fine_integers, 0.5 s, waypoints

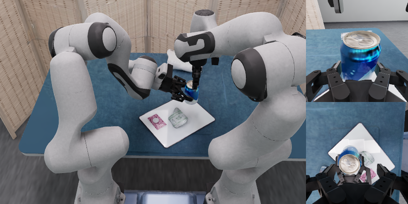R 429 -133 229, 0 0 -100, -99 11 0, 85. L 452 -126 129, -9 -91 -40, -99 10 0, 64. Camera -523 48 1098, 69 0 -73, 0 -100 0
42912,-13332,22880,-20947,23373,21,8477,45213,-12578,12866,14144,-15600,9240,6353

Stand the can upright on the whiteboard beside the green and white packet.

42801,-13386,23034,-20961,23395,21,8480,42554,-13630,12956,14006,-15835,9140,2366
